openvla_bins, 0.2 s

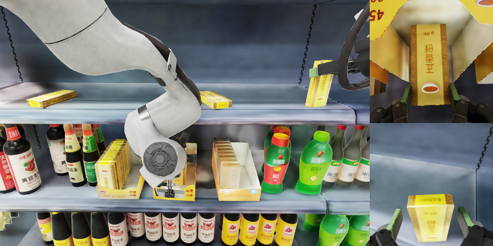R 388 -143 624, -33 -1 95, 94 -12 32, 84. L -27 122 774, 6 15 99, -100 -2 7, 56. Camera 520, 0 -93 -37

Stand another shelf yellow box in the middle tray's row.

128 128 128 128 128 128 129 128 128 128 128 128 128 127
